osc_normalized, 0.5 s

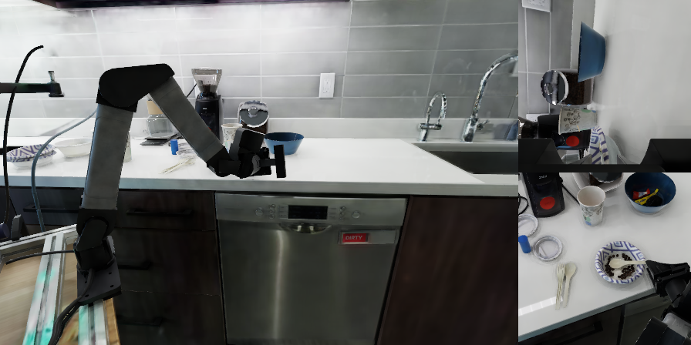R 443 125 42, 69 69 -23, -6 -26 -96, 30. Camera 52 -554 300, 51 78 -35, 83 -55 -1

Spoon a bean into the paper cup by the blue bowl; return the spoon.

[0.006, -0.001, -0.003, -0.001, -0.006, -0.001, 0.19]
